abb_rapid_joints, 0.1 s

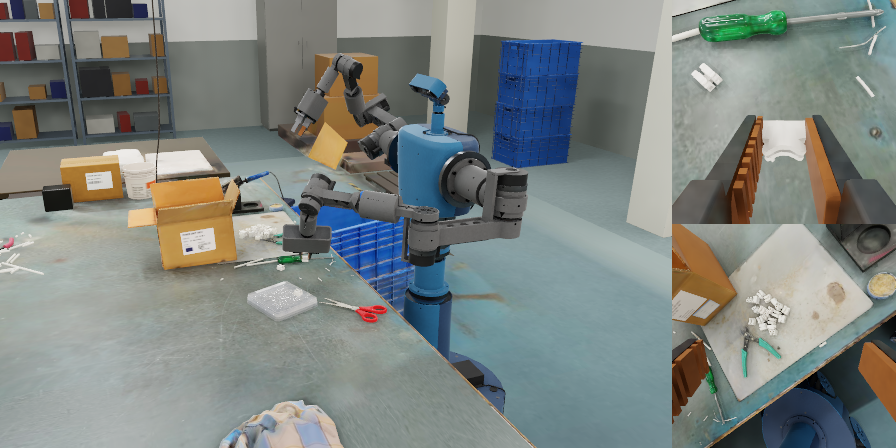R joints 63 7 -114 -73 -114 -103, 299 -497 348, 55 1 -83, -55 -74 -38, 68. L joints -2 88 -47 -128 71 70, 436 18 77, -15 -64 -75, -95 30 -6, 18. Camera 942 1678 811, -32 -88 -34, -94 34 0
T_ROB_R: MoveAbsJ [63.1,7.0,-114.5,-73.3,-114.5,-102.7], vmax, fine, tool0;
T_ROB_R: g_MoveTo 68.0;
T_ROB_L: MoveAbsJ [-1.8,87.7,-46.7,-127.7,70.9,70.1], vmax, fine, tool0;
T_ROB_L: g_MoveTo 17.9;

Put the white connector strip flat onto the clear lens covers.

T_ROB_L: MoveAbsJ [-3.2,89.8,-44.4,-125.1,73.5,70.2], vmax, fine, tool0;
T_ROB_L: g_MoveTo 0.0;
